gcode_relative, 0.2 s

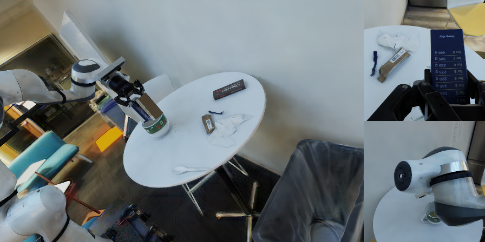R 542 33 223, -7 -82 -57, -100 7 1, 43. Camera 243 -757 516, 39 77 -50, 60 -63 -49

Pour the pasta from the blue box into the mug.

G91 G1 X1.2 Y14.7 Z2.6 A-6.8 B0.5 C0.0 S3.5
